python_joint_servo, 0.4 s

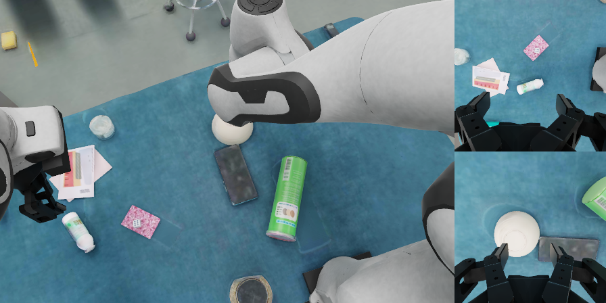R joints 5 0 8 -143 1 142 52, 453 -143 152, -1 1 -100, -100 -9 1, 55. L joints 0 -42 0 -154 -1 113 45, 326 250 313, 0 -2 -100, -100 -1 0, 85. Camera 83 17 891, 35 -11 -93, -29 -96 0
right.servo_j([0.085, -0.006, 0.141, -2.495, 0.021, 2.484, 0.906])
right.gripper.move(0.055)
left.servo_j([-0.005, -0.727, 0.006, -2.692, -0.016, 1.966, 0.786])
left.gripper.move(0.085)

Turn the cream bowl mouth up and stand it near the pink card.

right.servo_j([0.098, 0.083, 0.148, -2.440, -0.014, 2.517, 0.954])
